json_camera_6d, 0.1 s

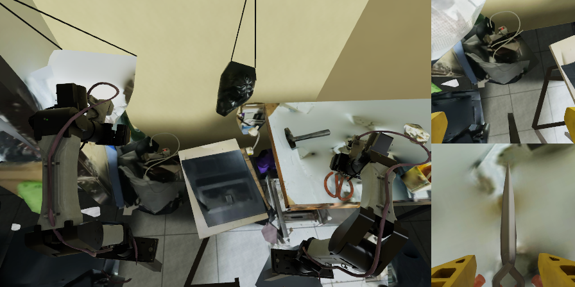R 470 85 869, 13 11 99, 95 29 -15, 50. L -334 -26 738, 2 8 100, 100 6 -2, 94. Camera 916, 2 -55 -83
{"right": {"position": [0.470, 0.085, 0.869], "rotation": [0.301, -0.951, 0.065, 0.945, 0.288, -0.154], "gripper": 0.050}, "left": {"position": [-0.334, -0.026, 0.738], "rotation": [0.065, -0.995, 0.074, 0.998, 0.063, -0.023], "gripper": 0.094}}

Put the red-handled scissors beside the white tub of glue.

{"right": {"position": [0.475, 0.084, 0.890], "rotation": [0.306, -0.950, 0.060, 0.943, 0.294, -0.156], "gripper": 0.050}, "left": {"position": [-0.334, -0.026, 0.738], "rotation": [0.065, -0.995, 0.073, 0.998, 0.063, -0.023], "gripper": 0.094}}
